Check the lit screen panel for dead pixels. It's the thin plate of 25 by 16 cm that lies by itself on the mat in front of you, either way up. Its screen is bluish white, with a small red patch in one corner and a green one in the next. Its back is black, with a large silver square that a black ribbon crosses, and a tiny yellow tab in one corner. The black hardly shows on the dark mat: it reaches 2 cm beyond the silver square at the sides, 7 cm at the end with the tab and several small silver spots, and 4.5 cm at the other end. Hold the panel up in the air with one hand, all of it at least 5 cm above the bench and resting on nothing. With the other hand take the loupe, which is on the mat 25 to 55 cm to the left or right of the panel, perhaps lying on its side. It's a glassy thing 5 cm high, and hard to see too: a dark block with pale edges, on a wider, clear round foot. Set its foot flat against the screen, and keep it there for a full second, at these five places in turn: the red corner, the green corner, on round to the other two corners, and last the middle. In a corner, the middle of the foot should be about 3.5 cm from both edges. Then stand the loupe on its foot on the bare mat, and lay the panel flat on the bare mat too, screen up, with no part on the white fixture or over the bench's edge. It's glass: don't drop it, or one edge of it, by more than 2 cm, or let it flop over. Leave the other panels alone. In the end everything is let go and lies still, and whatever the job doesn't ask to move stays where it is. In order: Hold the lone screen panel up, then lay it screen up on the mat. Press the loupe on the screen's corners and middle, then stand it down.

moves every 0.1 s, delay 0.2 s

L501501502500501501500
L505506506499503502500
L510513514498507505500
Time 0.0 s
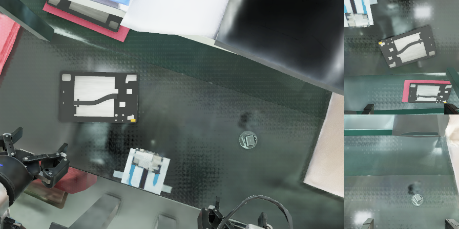C587 R532678214514587546595501469088 L436678247516587546406500533088

L517522523496512509500
L523533532495517512500
L528543540493522514500
L532556547491527516500
L534568553489531517500
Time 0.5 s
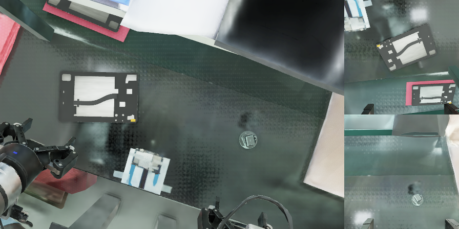C587 R532678214514587546595501469088 L440683252514590542409495541088

L534580556488535518500
L533591558486537518500
L530602557485539517500
L526610555484540515500
L522617550483541513500
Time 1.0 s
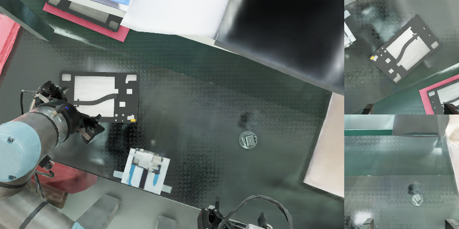C587 R532678214514587546595501469088 L450704267509596528429486569088

L517621545483541510500
L512622538483539508500
L507620531484537506500
L503614524485534504500
L500604518486530503500
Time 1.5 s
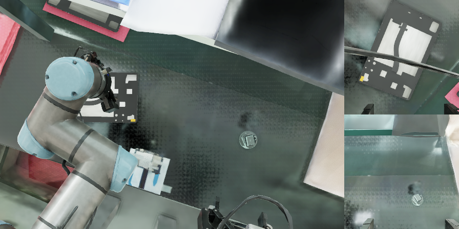C587 R532678214514587546595501469088 L456734281503599510462492592088

L498591513487526502500
L497575508490521501500
L497555505492515500500
L498536503495510500500
L499521502497506500500
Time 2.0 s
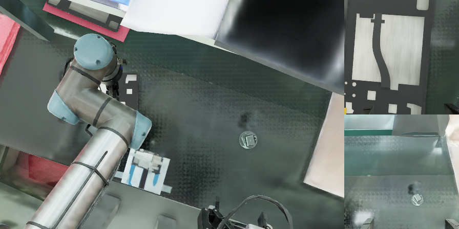C587 R532678214514587546595501469088 L456768287500600494495506600088

L500511501499503500500
L500505501
L500502501
hold
hold
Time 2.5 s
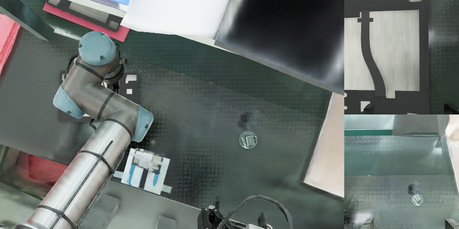C587 R532678214514587546595501469088 L456774288500600491502509600088

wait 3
L501504499
L502508499
L503514499
L504518499
L505521499
L505521499499499500500
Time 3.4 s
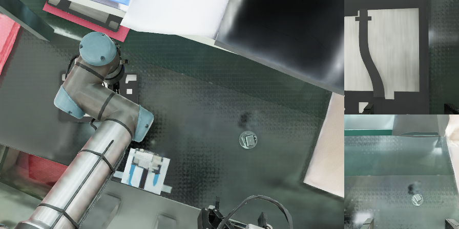C587 R532678214514587546595501469088 L456776288500600491502509600088

L505520498
L504517498
L503514497
L502510496
L501507494
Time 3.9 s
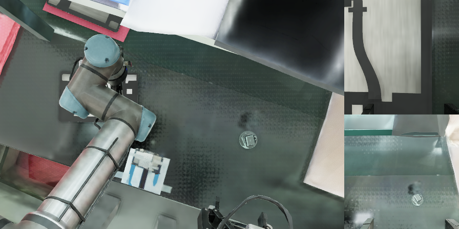C587 R532678214514587546595501469088 L457782288500600490501510600088

L501505492
L501503489
L499502486500502500500
L497500484501504500500
L496499482501505499500
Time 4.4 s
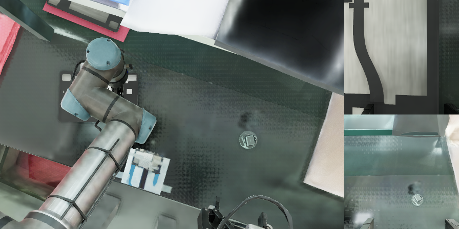C587 R532678214514587546595501469088 L458784286499599490501510599088

L494498481501507499500
L493499480500508500500
L493499479500508500500
L493499479500508500500
L492499479500508500500
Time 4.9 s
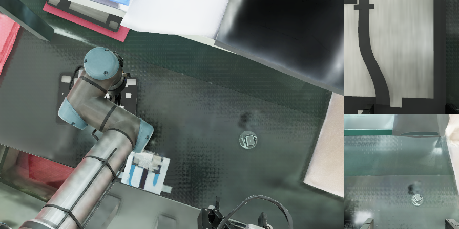C587 R532678214514587546595501469088 L456785281499600490506510599088

L492499479500508500500
L491499479500509500500
L491499479500509500500
L491499480500509500500
L491499480500509500500
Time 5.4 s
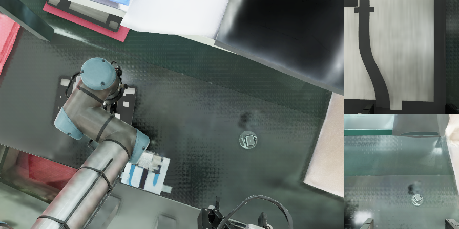C587 R532678214514587546595501469088 L454785274498600490514510599088

L491499480500508500500
L490499480500508500500
L490499480500508500500
L490499480500508500500
L489499480500508500500
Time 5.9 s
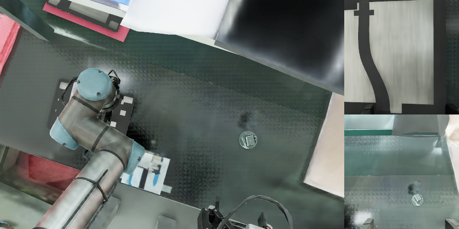C587 R532678214514587546595501469088 L451785269498600490522510597088

L489499480500508500500
L489499481500509500500
L489499481500509500500
L489499481500509500500
L489499480500509500500
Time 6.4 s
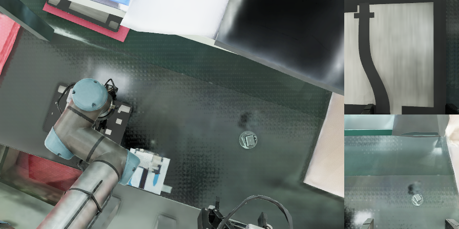C587 R532678214514587546595501469088 L448784263497599491531510595088

L490499480500508500500
L490499480500508500500
L490499480500508500500
L490499480500509500500
L490499480500509500500
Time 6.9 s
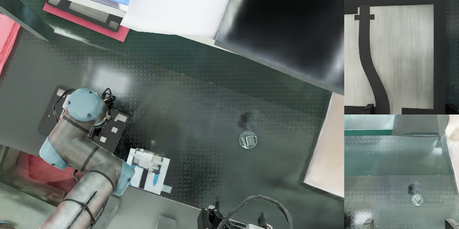C587 R532678214514587546595501469088 L444784257496599491539510592088

L490499480500509500500
L490500479500509500500
L491499480500509499500
L491500479500509500500
L491499480500509500500
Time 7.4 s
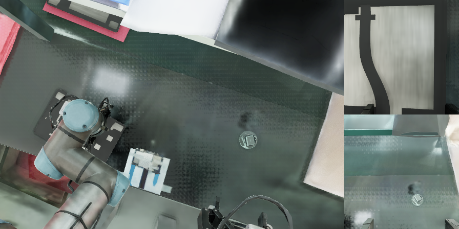C587 R532678214514587546595501469088 L441784251495599491547510588088

L491499480501509500500
L490499480500509500500
L490500480500510500500
L489500481500510500500
L489500481500509500500
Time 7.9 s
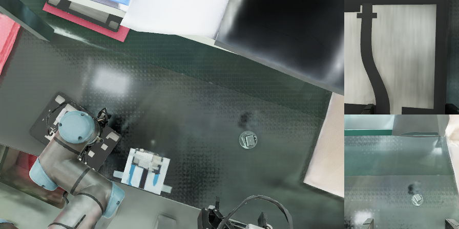C587 R532678214514587546595501469088 L438784245494599492555510583088

L487500481500509500500
L486500482500509500500
L485499483500509500500
L484499484500508500500
L483499485500508500500
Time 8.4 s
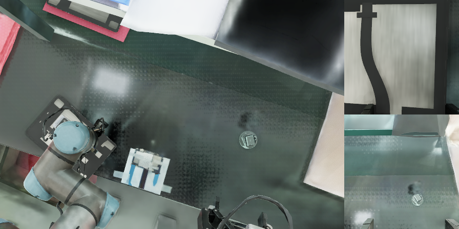C587 R532678214514587546595501469088 L435784240494599492562510578088

L482500486500508500500
L482500487500507500500
L481500488500507500500
L481500489500507500500
L480499490500506500500
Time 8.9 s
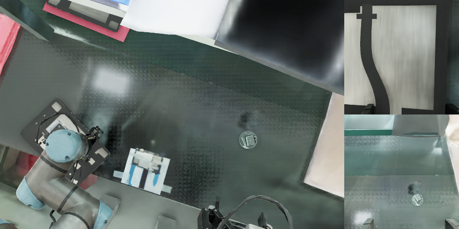C587 R532678214514587546595501469088 L430784235493599493569510572088

L480499490500506500500
L479500491500506500500
L479500491500506500500
L479500491500505500500
L485500494500504500500
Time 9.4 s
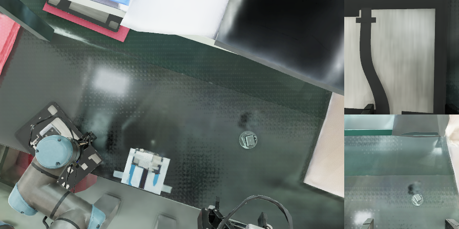C587 R532678214514587546595501469088 L425784233493600493573510568088

L490495496
L495491499
L498487500
L500484501
L501480501
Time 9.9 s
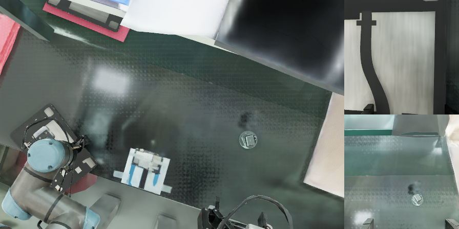C587 R532678214514587546595501469088 L420784231492599493576510565088

L501478501
L501476501
L501477501
L501478501
L500483501
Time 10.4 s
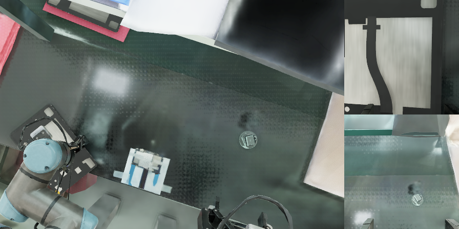C587 R532678214514587546595501469088 L420779231492599493576510565088

L500488500
L500493500
L500496500
L501498501
hold
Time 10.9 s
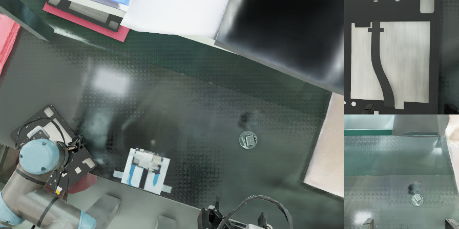C587 R532678214514587546595501469088 L420774231492599493576510565088

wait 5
L499501499
L496502496499500498500
L491504492497500495500
L486507487494501491500
L482509482492501487500
L478511478491501483500
L476511474491501479500
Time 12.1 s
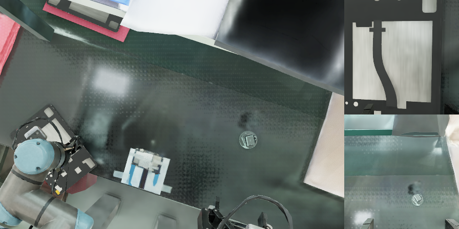C587 R532678214514587546595501469088 L418774230496600492576509564088

L475510472493501475500
L476508471495500471500
L477505472499499468500
L477501474504498466500
L478497477510497464500
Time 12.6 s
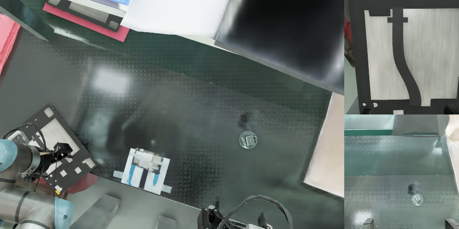C587 R532678214514587546595501469088 L411777222518597483578497563088

L477493481516496464500
L476488486521494466500
L474484490526492468500
L471480494531490472500
L468477496534488476500
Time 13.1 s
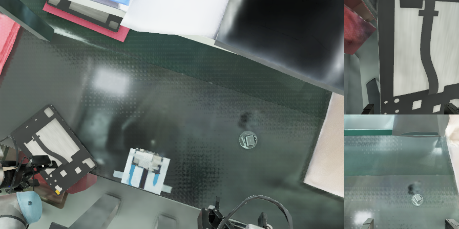C587 R532678214514587546595501469088 L405776216552585493569463562088

L465476498536487480500
L463475498536486485500
L463475498534486489500
L464477497532486492500
L467479496528487495500
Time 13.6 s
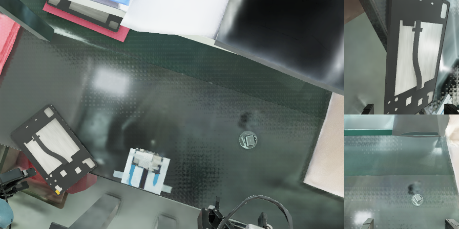C587 R532678214514587546595501469088 L396770215569568523550431552088

L472483496523489497500
L479487497516491499500
L487492498510494500500
L493495498506497500500
L497498499503498500500
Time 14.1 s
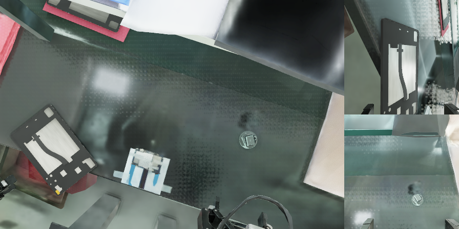C587 R532678214514587546595501469088 L386763214568552551540415534088

hold
hold
hold
hold
hold
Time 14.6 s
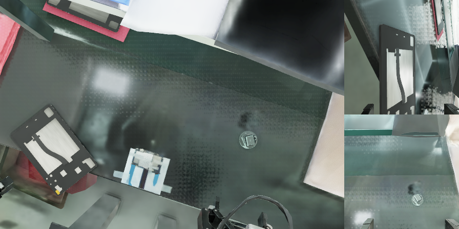C587 R532678214514587546595501469088 L385762214567550555539414532088

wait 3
R501503503499499499500
R504510510495496497500
R508523522489492493500
R514539535482487489500
R520556546475481486500
R526574555468475484500
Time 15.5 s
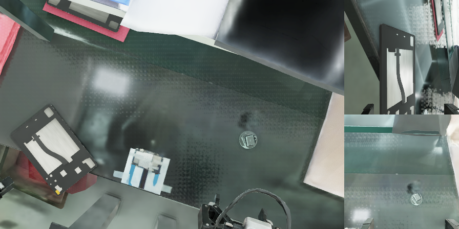C587 R533681216515589544596498471088 L385762214567550555539413532088

R530592559462470483500
R534607560457466484500
R527587545466473488500
R528596541464471490500
R530604535462469493500
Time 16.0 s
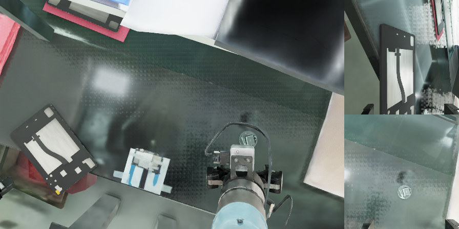C587 R540703232522596517597477501088 L385762214567550555539413532088

R532616531458466495500
R526594523466473497500
R525597517466472499500
R524594511467474501500
R523593506468475502500
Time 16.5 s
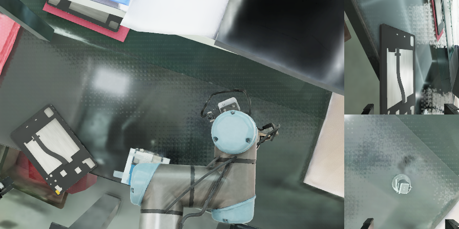C587 R548731242529595490590477537088 L385762214567550555539413532088

R521585503471477503500
R516567500477482503500
R511545499485488502500
R506526499491493501500
R504514499495497500500
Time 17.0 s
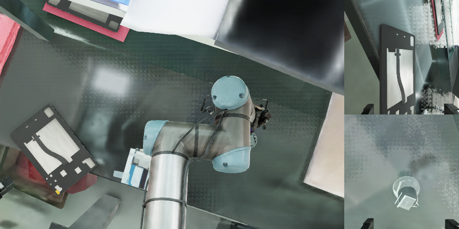C587 R554757245533589468577494563088 L385762214567550555539413532088

R502506500
R501503500
hold
hold
hold
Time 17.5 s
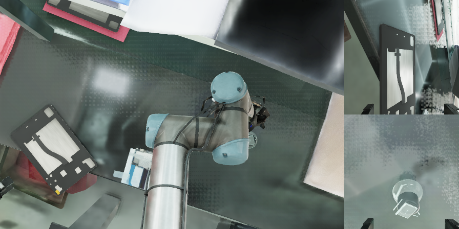C587 R556763245534587463573500568088 L385762214567550555539413532088

hold
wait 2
L502505502500500500471
L504510504500500500471
L507515506500500500471
L509519507
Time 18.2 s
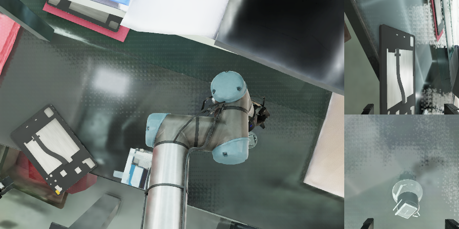C587 R556764245534586463574500568088 L385762214567550555539413532088

L510521507500501499478
L511522508499501499495
L510521507
L510521508
L510521508
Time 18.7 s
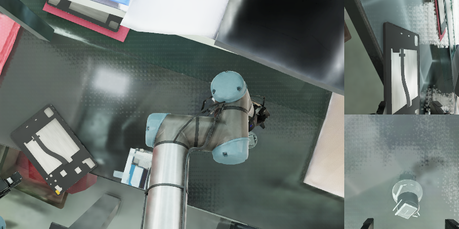C587 R556764245534586463574500568088 L387768216567550555539413531059

L511521508
L511521508
L511521508
L509517506
L509516506
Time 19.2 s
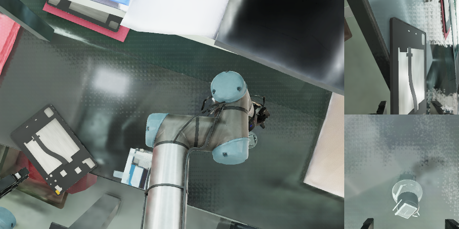C587 R556763245534586463574500568088 L390774219567550554539413531059

L510515507
L511514508
L513513510
L515511511
L516509511
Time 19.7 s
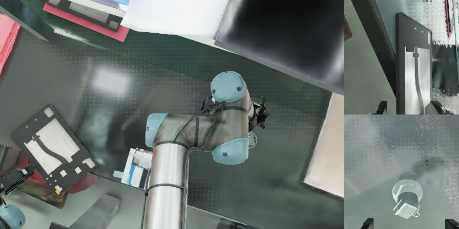C587 R556764245534586463574500568088 L392779221567550554539413531059

L517506512
L518504513
L519503514
L517502512
L511498507500500500468
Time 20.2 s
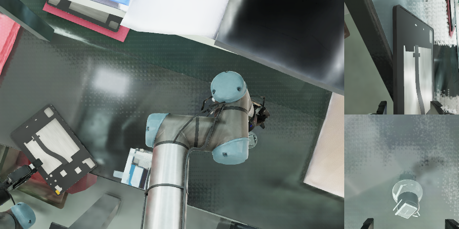C587 R556764245534586463574500568088 L397781225567550554539413531059

L505494502500500500468
L500489499500500500468
L498485497
L497482498500500500460
L498480498500500500476
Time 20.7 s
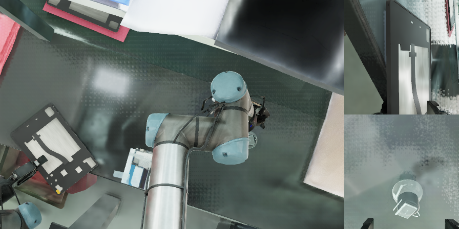C587 R556764245534586463574500568088 L400780227567550554539413531043

L500479499500500500484
L501478500500500500484
L503478502500500500488
L504479503499500500495
L506479504499500500488
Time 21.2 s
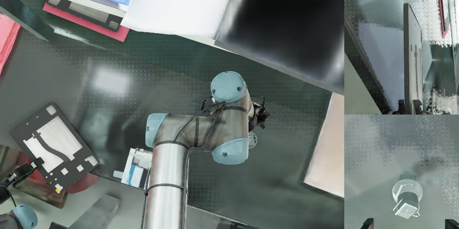C587 R556764245534586463574500568088 L399774227567550555539413531013

L507479504499500500489
L507478504500500500490
L506481504500500500492
L506481504500500500493
L507481505500500500493
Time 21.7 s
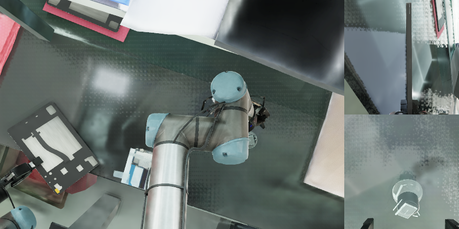C587 R556764245534586463574500568088 L401767228567550554539413531007

R501505500500500500489 L508482507500500500493
R502510499500500500489 L509482508
R502515499500500500480 L509484510499499500494
R503519498500500500480 L510485511
R504521497500500500487 L511486512500498500494
